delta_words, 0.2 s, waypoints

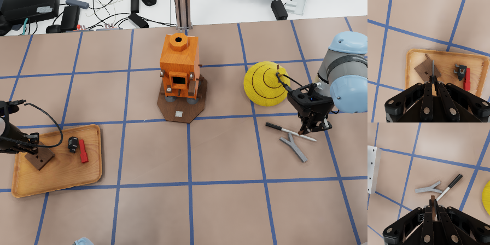R 360 731 304, 0 96 -29, -31 27 91, 10. L -542 727 248, 1 100 0, 96 0 28, 9. Camera 798, -5 91 42, 100 5 0

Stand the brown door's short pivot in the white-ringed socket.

R right 1 up 10 away 1 tipaway 0 close 10 L left 1 up 10 away 1 tipaway 0 close 9
